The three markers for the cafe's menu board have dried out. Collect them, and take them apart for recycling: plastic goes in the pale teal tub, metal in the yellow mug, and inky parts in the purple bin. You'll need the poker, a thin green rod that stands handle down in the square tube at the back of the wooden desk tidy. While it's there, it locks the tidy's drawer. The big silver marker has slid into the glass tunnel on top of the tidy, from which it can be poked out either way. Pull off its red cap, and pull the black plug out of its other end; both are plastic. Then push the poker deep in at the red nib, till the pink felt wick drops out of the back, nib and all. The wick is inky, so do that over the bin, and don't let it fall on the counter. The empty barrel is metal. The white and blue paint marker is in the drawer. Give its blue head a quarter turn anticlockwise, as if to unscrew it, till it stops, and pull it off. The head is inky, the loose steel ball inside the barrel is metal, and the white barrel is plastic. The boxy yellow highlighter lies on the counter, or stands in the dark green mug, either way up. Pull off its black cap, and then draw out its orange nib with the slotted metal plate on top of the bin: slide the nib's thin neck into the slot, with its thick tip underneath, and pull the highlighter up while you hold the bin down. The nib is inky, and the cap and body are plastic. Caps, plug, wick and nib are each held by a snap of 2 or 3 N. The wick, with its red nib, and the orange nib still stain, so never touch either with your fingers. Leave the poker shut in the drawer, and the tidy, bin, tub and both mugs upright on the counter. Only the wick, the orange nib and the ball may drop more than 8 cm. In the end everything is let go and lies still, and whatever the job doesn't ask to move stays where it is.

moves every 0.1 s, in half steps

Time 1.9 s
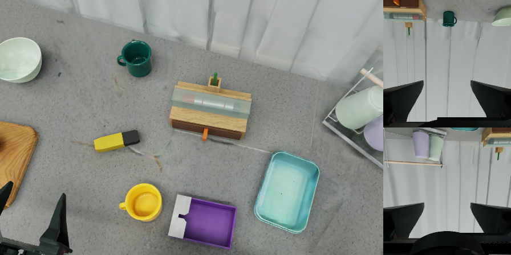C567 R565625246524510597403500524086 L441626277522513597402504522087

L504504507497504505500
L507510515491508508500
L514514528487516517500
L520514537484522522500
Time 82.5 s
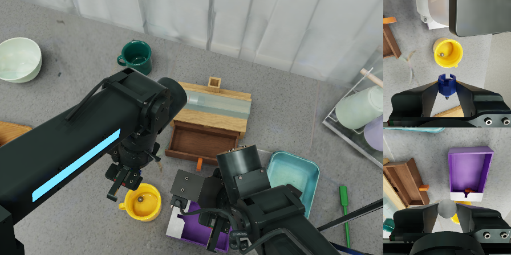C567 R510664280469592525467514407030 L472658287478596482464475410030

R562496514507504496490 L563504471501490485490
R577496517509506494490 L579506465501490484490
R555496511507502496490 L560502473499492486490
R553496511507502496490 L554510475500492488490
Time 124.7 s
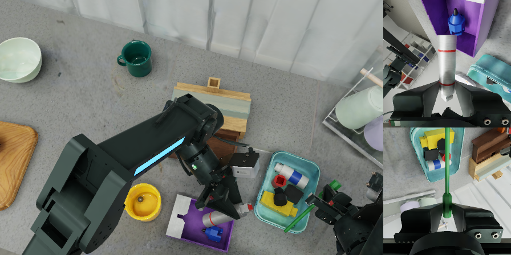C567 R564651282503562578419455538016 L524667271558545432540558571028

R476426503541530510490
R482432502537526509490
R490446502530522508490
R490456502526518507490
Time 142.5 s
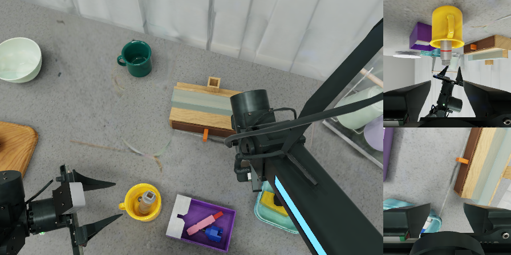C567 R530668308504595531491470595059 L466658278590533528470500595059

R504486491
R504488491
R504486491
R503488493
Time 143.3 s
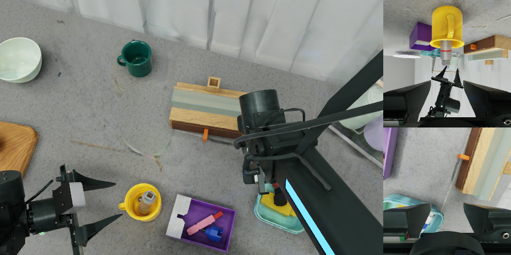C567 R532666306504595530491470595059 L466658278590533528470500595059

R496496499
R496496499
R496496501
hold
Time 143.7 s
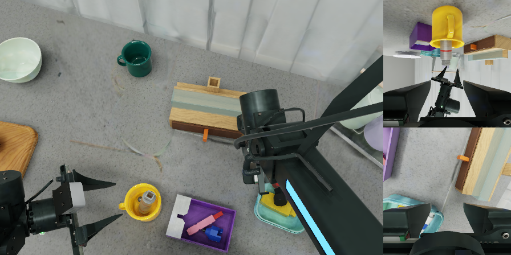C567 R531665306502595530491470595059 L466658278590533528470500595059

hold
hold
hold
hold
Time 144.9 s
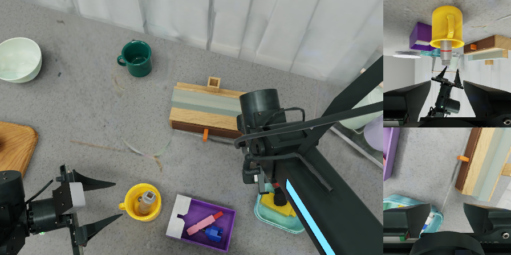C567 R531665306502595530491470595059 L466658278590533528470500595059

done
